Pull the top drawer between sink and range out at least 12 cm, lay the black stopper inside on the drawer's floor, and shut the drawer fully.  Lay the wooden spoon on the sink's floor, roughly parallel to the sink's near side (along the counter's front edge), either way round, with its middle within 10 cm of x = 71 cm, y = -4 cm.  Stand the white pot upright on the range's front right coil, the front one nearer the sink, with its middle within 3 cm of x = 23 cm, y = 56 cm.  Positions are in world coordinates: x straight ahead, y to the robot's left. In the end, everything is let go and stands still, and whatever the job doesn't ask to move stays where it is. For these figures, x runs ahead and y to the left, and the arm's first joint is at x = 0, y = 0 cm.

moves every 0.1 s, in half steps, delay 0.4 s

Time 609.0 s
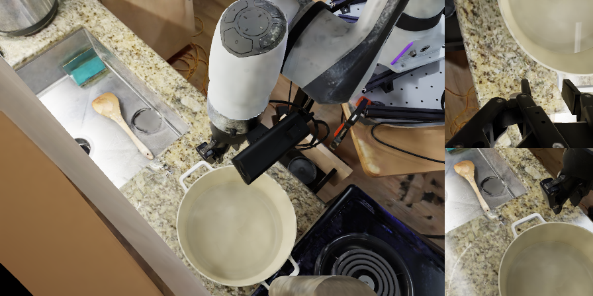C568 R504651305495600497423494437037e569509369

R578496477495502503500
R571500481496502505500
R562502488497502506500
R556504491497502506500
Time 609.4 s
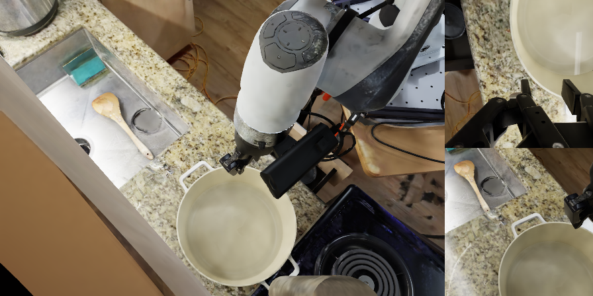C568 R513651300495600497423494437037e573508367

R551502494498500505500
R543502496498500505500
R536500499499500507500
R531500500497500508500
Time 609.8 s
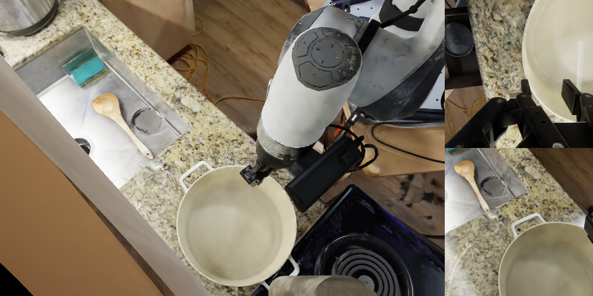C568 R521652295496600495422494437037e574508366

R530502500497498508500
R530502500497498506500
R530504502498498505500
R524502503498498505500
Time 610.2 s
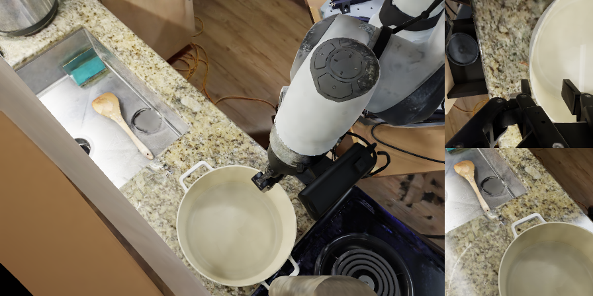C568 R526653292496600496422494438037e575508364

R521502505498500505500
R517500507498500505500
R515500508498500505500
R515500508498498505500
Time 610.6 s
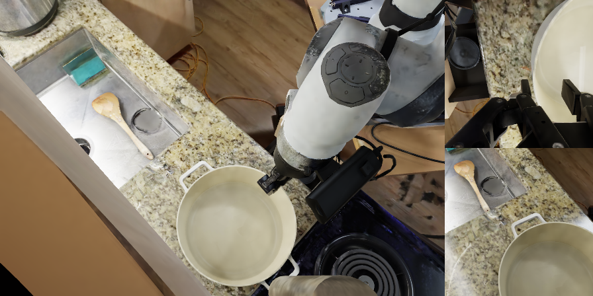C568 R528654291496600495422494438037e576508364

R515500508498498505500
R515500508498498505500
R515500508498498505500
R515500508498498505500
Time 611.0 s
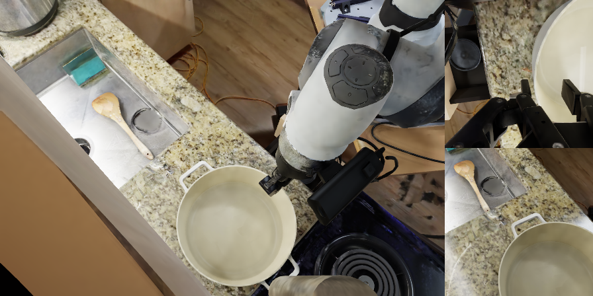C568 R529654291496600495422494438037e576508364

R514500509498498505500
R510496506
R505492504
R502490504
R501488502
R501490502
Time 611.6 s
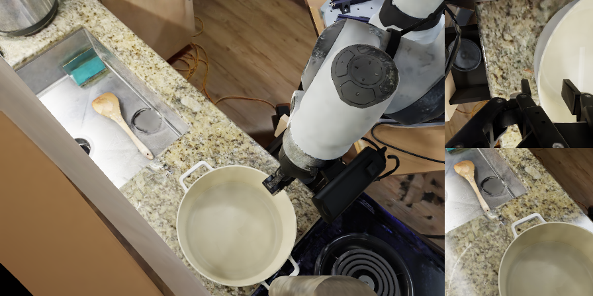C568 R530655292495600495423492437037e576507364

R501490502
R502490504
R502490504
R501490502
R501490502
R501490502
R498520501
R495550498
R495554498
R493574495
R489578492
R486576489
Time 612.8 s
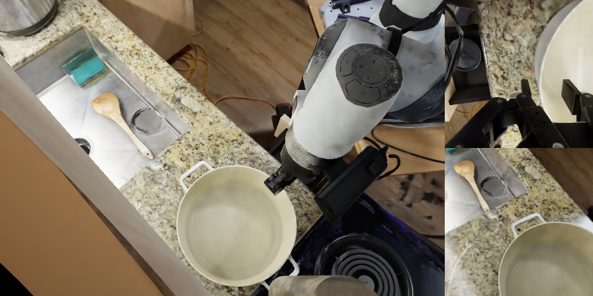C568 R530656292493600495423491437037e575508363

R485560488
R484552486
R484546486
R483542489
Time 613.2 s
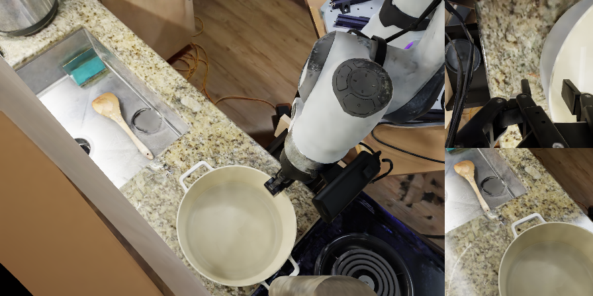C568 R531665293493600494423491437037e571512359

R484540490
R484538490
R485534492
R485534492
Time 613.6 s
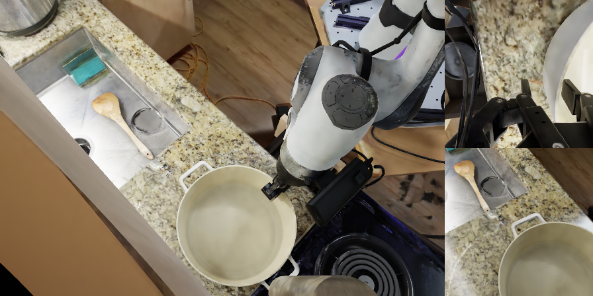C568 R531671292494600494423491437037e567515356

R485532492
R485530492
R487524493
R487518493
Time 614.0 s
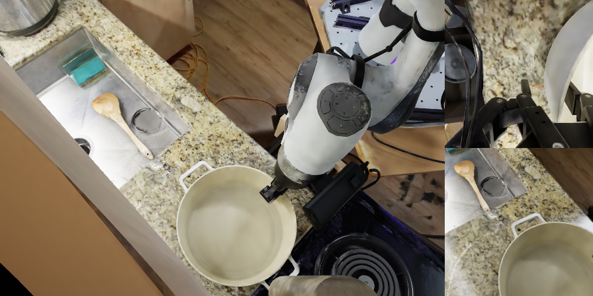C568 R530674292494600494423492437037e566518353

R486514494
R486512494
R487512496
R487512498
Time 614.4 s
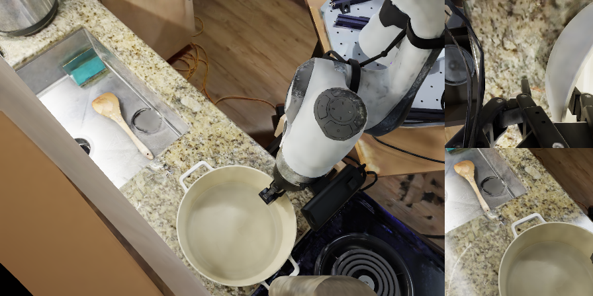C568 R530676291494600494423492437037e565519352

R487512498
R487512498
R487512498
R487512498
R489512497
R494510497
R496506497
R499502498
hold
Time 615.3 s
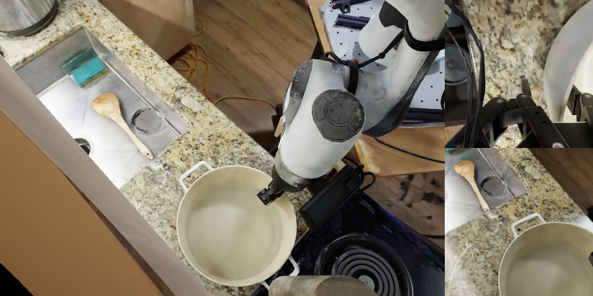C568 R529677291493600495423491437037e564520351

hold
hold
R500498500500500500463
R500498500500500500463
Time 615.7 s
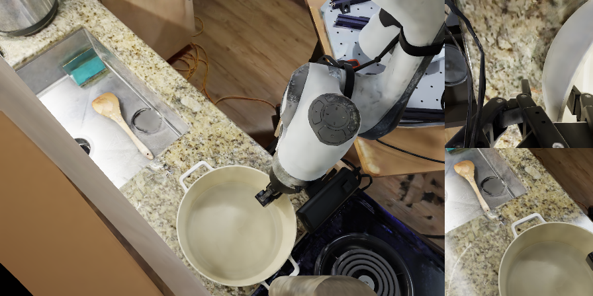C568 R528678291493600495423491437037e564521350

R500498500500500500466
R500498500500500500476
R501498502500500500486
R503498501500500500495
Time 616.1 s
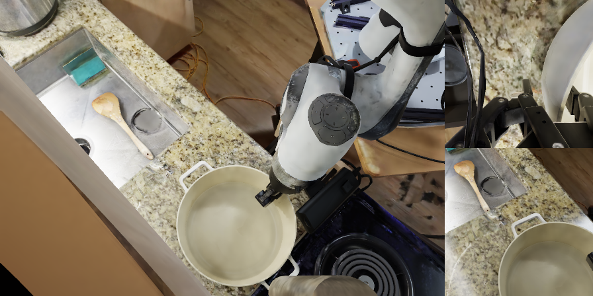C568 R528678291493600494423491437024e564521350

R503498501500500500495
R503498501500500500495
hold
hold
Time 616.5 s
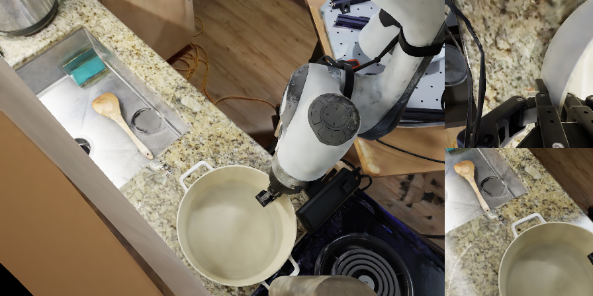C568 R528678291493600494423491437005e563521351

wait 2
R504490503503500496495
R504484503506500495495
R507468505511500487495
R508450507517500480495
R513434511522500473495
R515420517525498469494
R521414523527498466494
R528410528529498465494
R535408533531498464495
R541408535530498462495
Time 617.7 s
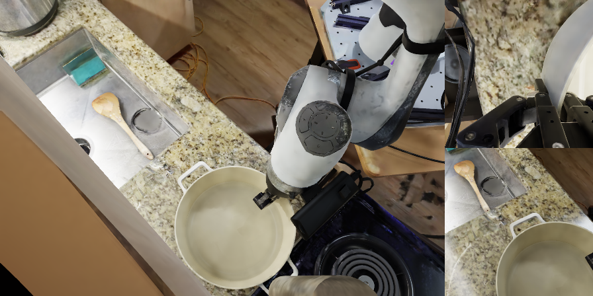C568 R528673290502600501422502438006e562520354

R545412535527498461495
R547414534525498462495
R546422532522498464495
R545426531519498467495
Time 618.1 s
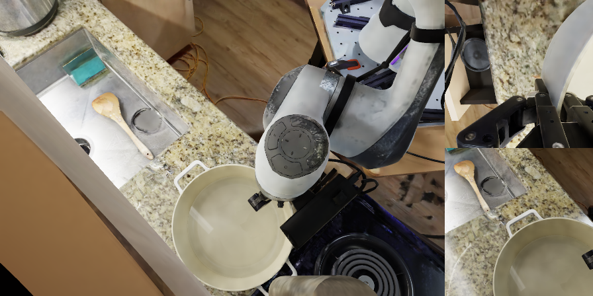C568 R528664291514598513423519439006e562518357

R542432525514500470495
R540436520511500474495
R535438516507500478495
R532440513505498479495
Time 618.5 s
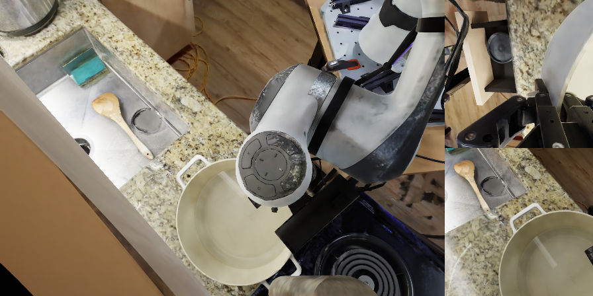C568 R530657293523594523425533442005e562518357

R530444509502498483495
R528446510502498483495
R527448509501498484495
R527448509501498484495
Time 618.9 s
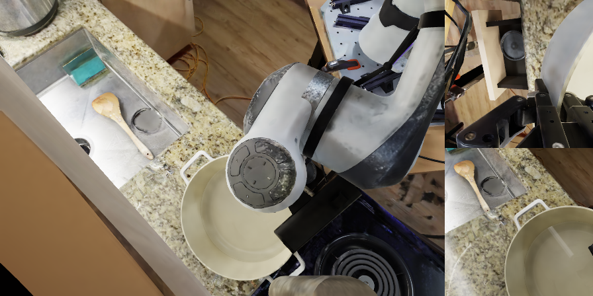C568 R531654295527592527427538444005e562518357

R526448507501498484495
R526448507501498484495
R528448506501498484495
R528448506501498484495
R528448506502498486495
R528448506502498486495
R523452506502498486495
R522456507501498488495
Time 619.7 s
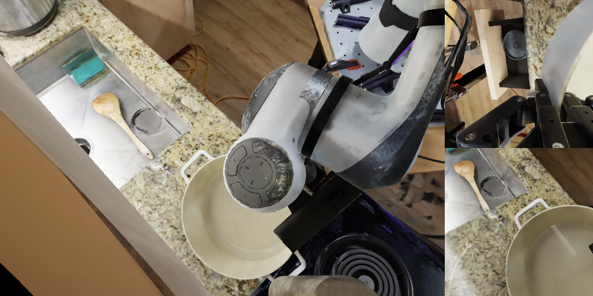C568 R531654295528592527427539444005e562518357

R521456505502498490495
R521458505502498490495
R521458505502498490495
R521458505502498490495
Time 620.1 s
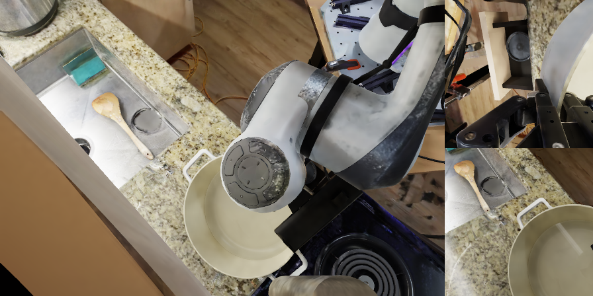C568 R532653295530591527428541444005e562518358

R521458505502498490495
R521458505502498490495
R517462507501498493495
R511470508
R504480507
R495484503
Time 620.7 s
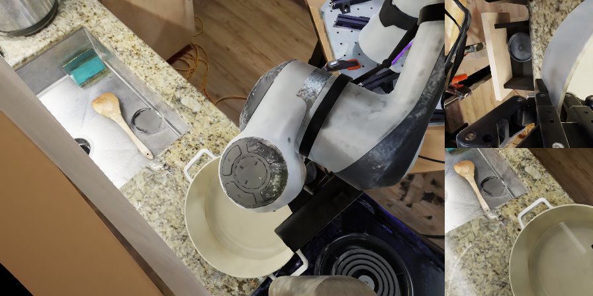C568 R533652295532591527429542444005e562518358

R495484503
R495484503
R495484503
R495484503
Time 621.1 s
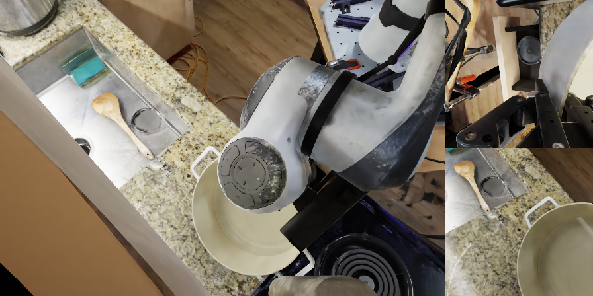C568 R535650296535589528431545444005e563517358

R495484503
R495486503
R494486501
R491486500
R490488498
R490488498
R490488498
R490476498
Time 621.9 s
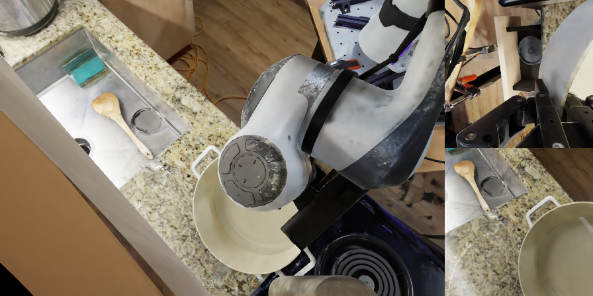C568 R536649296535589528431545443006e563517359

R489464497
R476430528497496504495
R463400560498490505494
R464382566498486505493
R500500500500500500493
R500500500500500500493
R502524483
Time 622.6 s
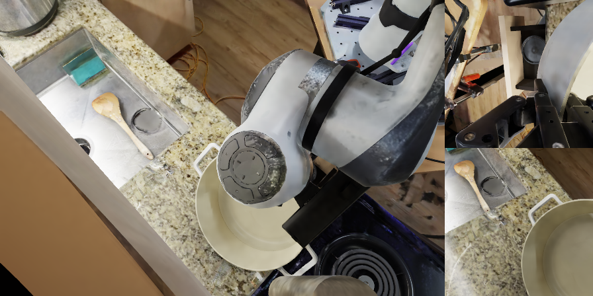C568 R537647298537588529433547443007e564516360

R498532474
R488534464497502506494
R483532464497502506494
R483530464497502506494
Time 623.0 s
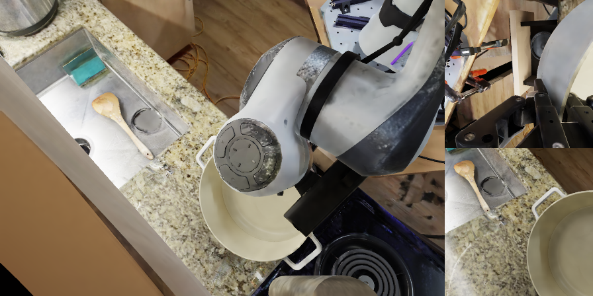C568 R539646302539586532436550442007e565514361

R482530465497502506495
R480530465497502506495
R480530465497502506495
R480522465497502506495
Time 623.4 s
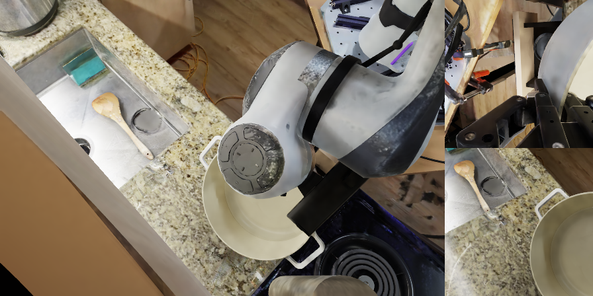C568 R539647302539586532436551443006e565515361

R480514465497502506495
R480506465497502506495
R480498465497502506495
R480498465497502506495
R481498467497502506495
R481498467497502506495
R479498468497502506495
R479498468497502506495
R479498468497502506495
R479498468497502506495
R479498468497504506495
R481500472497504506494
R484502477498502505494
R485502485
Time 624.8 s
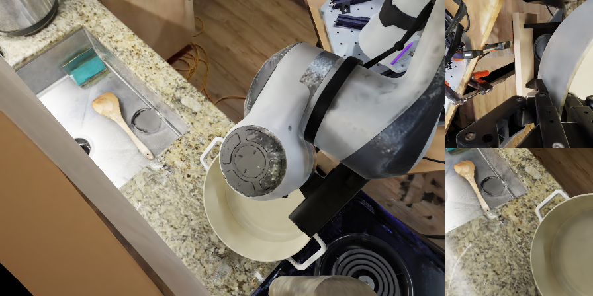C568 R539646301539586532436550442006e564515360

R487500489
R487500489
R488500490
R486500491
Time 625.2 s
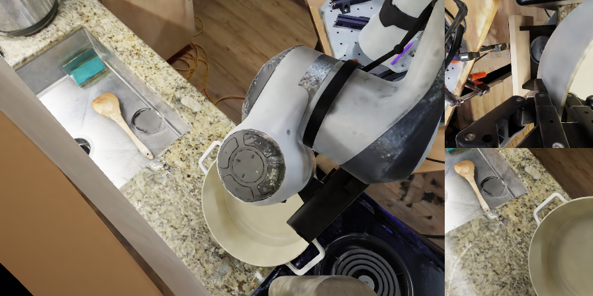C568 R539646299539587531435550442007e564515360

R486500491
R486500491
R486500491
R486500491
R486500491
R487500493
R487500493
R488500495
R488500495
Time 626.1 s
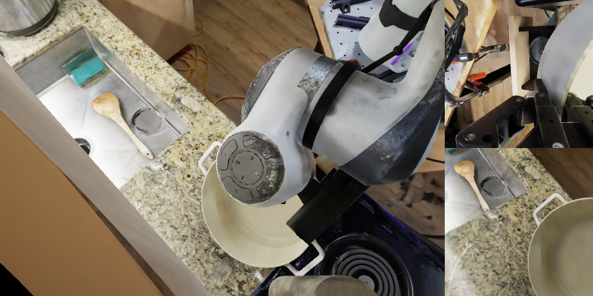C568 R538646298539587531435549442007e564516360

R488500495
R488500495
R488500495
R488500495
R488500495
R488500495
R490484494
R490470494
R491470496
R493472499
R497476504
R500478509
R501478511
R501478511
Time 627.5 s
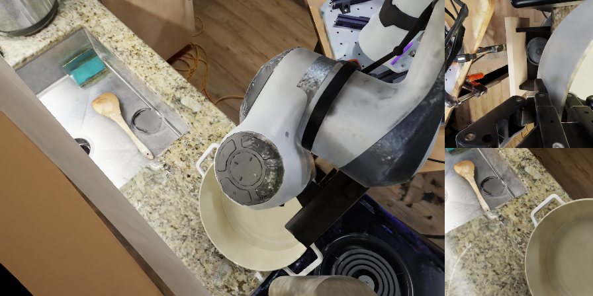C568 R537645297538588529434548442007e564516360

R500478509
R500480509
R500480509
R500480509
R500480509
R500480509
R500480509
R503446519
R504414529
R504416529
R504430525
R503452519
R505474518
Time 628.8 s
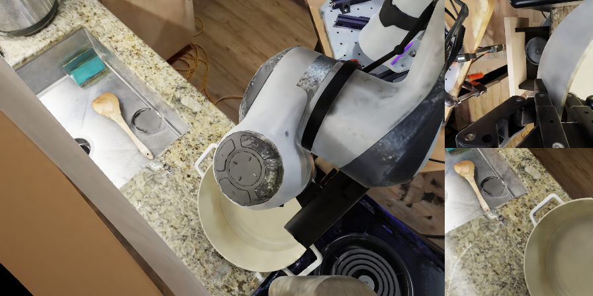C568 R537643297538587530434549443007e565515360

R505484518
R506488520
R503488519
R501486515
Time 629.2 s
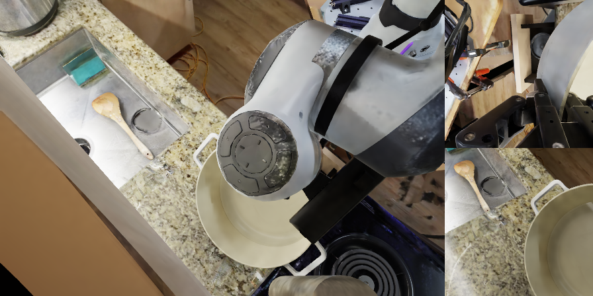C568 R537636298536588531433548443007e569512362

R498484514
R498484513
R498482513
R498482513
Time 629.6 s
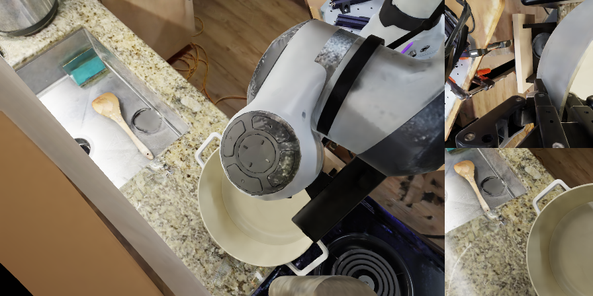C568 R538637299537588531433548443007e569512362

R498482513
R498482513
R498482513
R498482513
R500470513
R501458515
R508436516497496499493
R517414516497492499493
R533414494496482500493
R547422473495476503493
R556442453495472503493
R563462438495470503493
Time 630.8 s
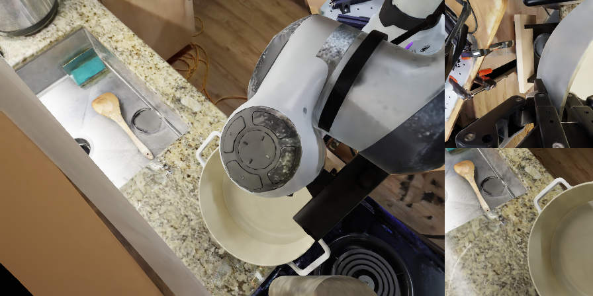C568 R539633299537587531434549443007e571510362

R555474440496472502493
R546480438498474501493
R537484433498474501493
R525486435499476503493
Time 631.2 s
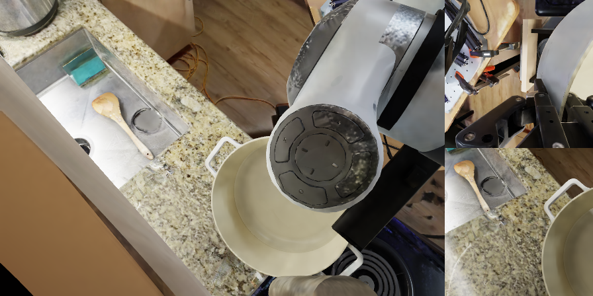C568 R547625293532588534441547435007e576508362

R523488427497474504493
R525490422497474504493
R523488423497476504493
R527488418497476504493
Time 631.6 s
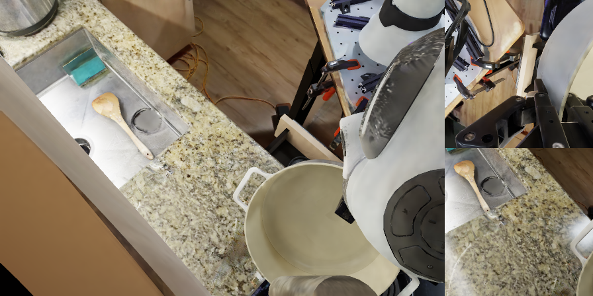C568 R558624285529589536449546428007e578508359

R530488415499476503493
R527488418500478504493
R531494416498476505493
R533500413497474504493
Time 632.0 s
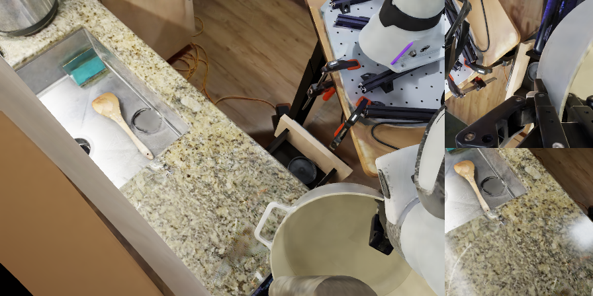C568 R566624274523589538460545420007e577511353

R523502427497478504493
R517524451491486505493
R509548473483492507493
R497570499478496509493
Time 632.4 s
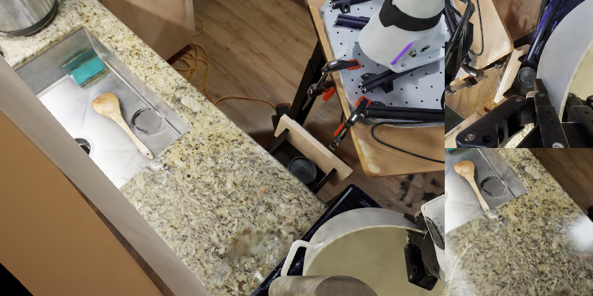C568 R574624265516590541470544415007e577515347

R492584515474498511493
R489574526477500512493
R489566540469500514493
R491562548460500519494
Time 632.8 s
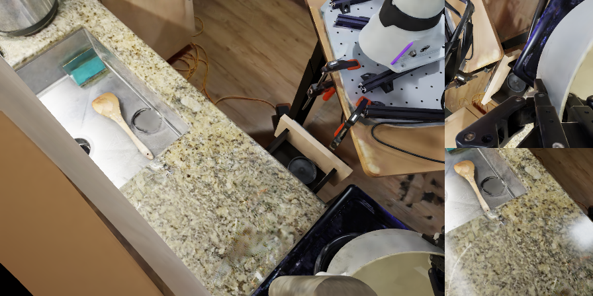C568 R580629259514592538475540412008e577517344

R493550547466498518494
R495552552465498518494
R498550553466498518494
R499554550468500517494
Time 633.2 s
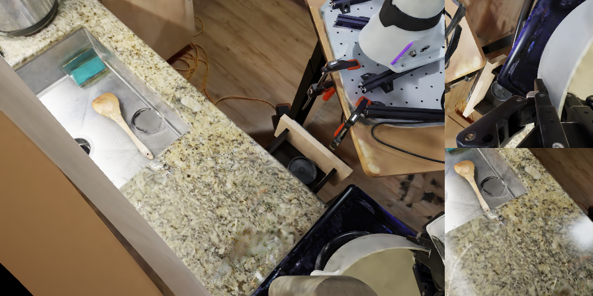C568 R580641261512596525473528408006e578515347

R497540542475500513494
R494536537479500511494
R494534532480500510495
R493536531480500510495
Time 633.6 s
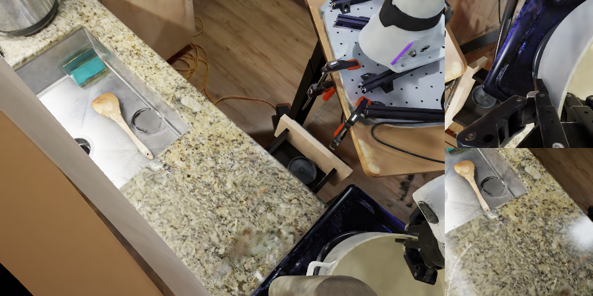C568 R581649265506599510473511404006e581511352

R494534528482500509495
R498530526483500507495
R500528522485502506495
R502528521485502506495
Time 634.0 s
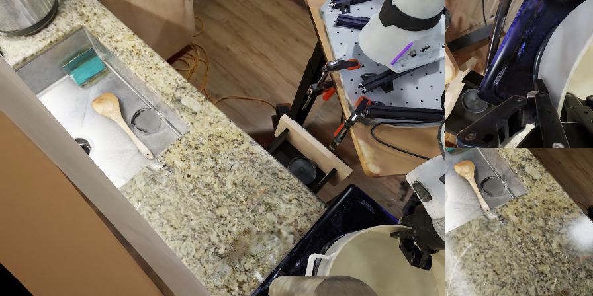C568 R581653267502600501472502404006e582509354

R502528521485502506495
R503524519486502503495
R505518518489500501495
R506514515491500500495
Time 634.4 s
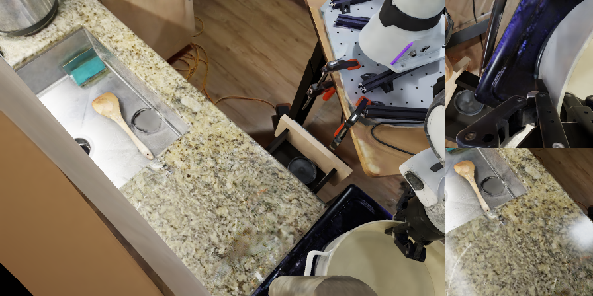C568 R581656269500600497473497404005e582509354

R506512515494500501495
R506512515494502501495
R506512515494502501495
R506512515494500501495
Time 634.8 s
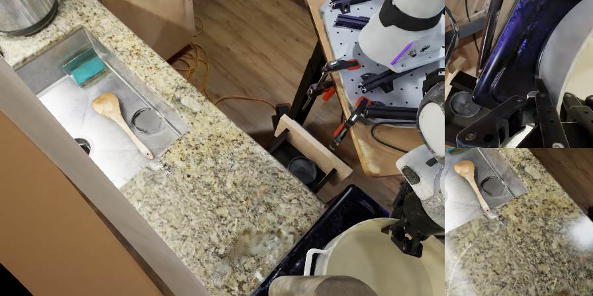C568 R580658269498600493473493404005e583509353

R506510515493500499495
R506510515495500498495
R506510515495500498495
R506510515495500498495
